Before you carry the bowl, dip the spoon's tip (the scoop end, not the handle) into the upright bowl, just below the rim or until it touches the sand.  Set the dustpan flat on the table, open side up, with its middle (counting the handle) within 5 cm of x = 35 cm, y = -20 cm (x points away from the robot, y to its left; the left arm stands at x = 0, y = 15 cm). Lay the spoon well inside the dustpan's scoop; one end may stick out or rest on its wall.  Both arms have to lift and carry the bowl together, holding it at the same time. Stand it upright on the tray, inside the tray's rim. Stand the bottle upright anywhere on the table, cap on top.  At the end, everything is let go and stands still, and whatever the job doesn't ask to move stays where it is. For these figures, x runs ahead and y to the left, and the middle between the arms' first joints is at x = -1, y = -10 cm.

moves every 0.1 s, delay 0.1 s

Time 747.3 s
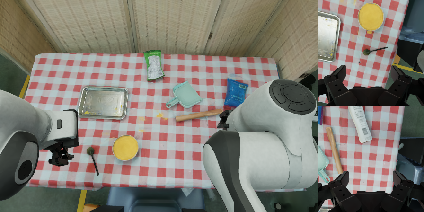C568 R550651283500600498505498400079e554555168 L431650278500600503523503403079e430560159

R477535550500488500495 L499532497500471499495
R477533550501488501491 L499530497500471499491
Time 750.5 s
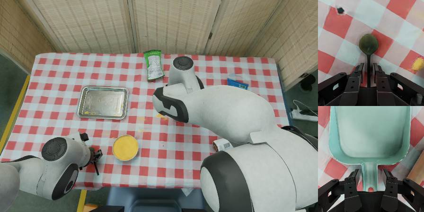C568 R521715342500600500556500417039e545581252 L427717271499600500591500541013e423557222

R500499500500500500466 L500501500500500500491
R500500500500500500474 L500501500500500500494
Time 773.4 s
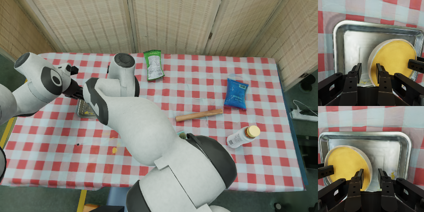C568 R443707343466594501594534499027e511596248 L416707343534594500594466500027e410577250

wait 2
R503491500 L497492500
R506483500 L494483500
R515468500499500500507 L486467499500500500507
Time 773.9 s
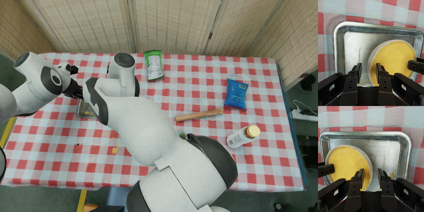C568 R444705343466594501594534499027e512594248 L415705344534594500594466500027e410576250

R521460499499500500507 L480458498500500500507
R527460498499500500523 L474458498499500500523
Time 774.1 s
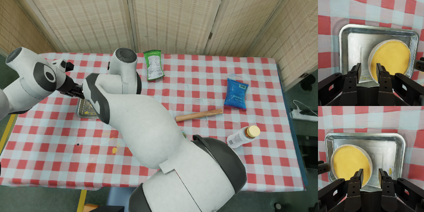C568 R447698343466594501594534499032e514589246 L412698344534594501594466500032e411573247

R529464497500499500518 L472464498499500499518
R522478497500499500522 L478476499499500499523
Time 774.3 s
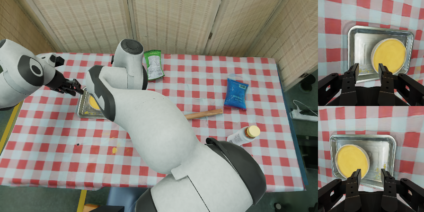C568 R453689343466594500594534499043e518584244 L406689344534594501594466500041e410570243

R515485499500500500513 L485483499500501500515
R505495499500500500505 L496492499500501500506
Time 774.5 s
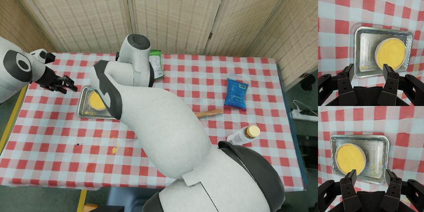C568 R457684343466594501594534499058e520580242 L402685344534594501594466500057e409570242

L500497499
L500500498
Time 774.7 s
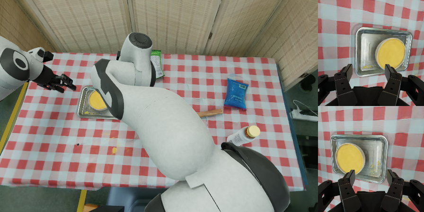C568 R458683343466594501594534499060e521579241 L401683344534594501594466500060e409569242

hold
hold
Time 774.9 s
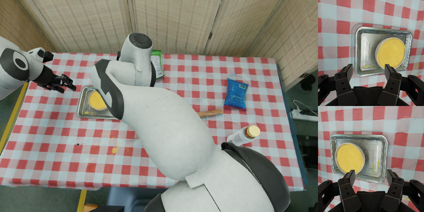C568 R458684343466594500594534499060e521579241 L401683344534594500594466500060e409569242

hold
hold
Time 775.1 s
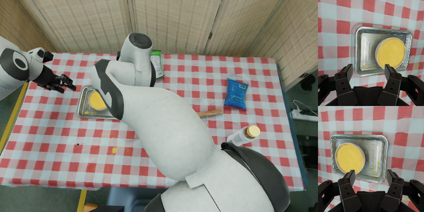C568 R458684343466594501594534499060e521579241 L401683344534594500594466500060e409569242

hold
hold
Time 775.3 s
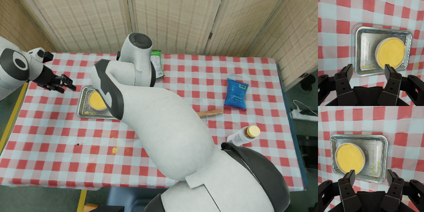C568 R458684343466594501594534499060e521579241 L401683344534594500594466500060e409569242

hold
hold
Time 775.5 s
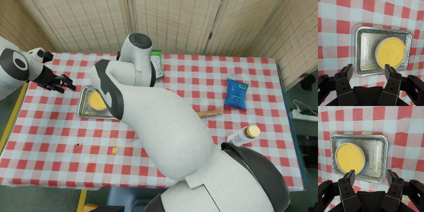C568 R458684343466594501594534499060e521579241 L401683344534594500594466500060e409569242

hold
hold
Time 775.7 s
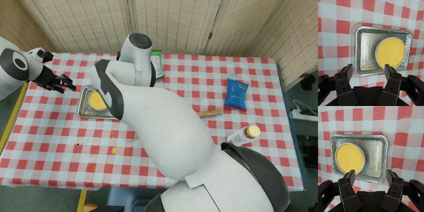C568 R458684343466594501594534499060e521579241 L401683343534594500594466500060e409569241

hold
hold
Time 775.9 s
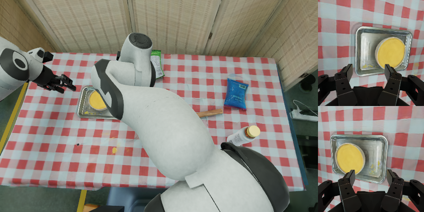C568 R458684343466594501594534499060e521579241 L401683343534594500594466500060e409569241

done
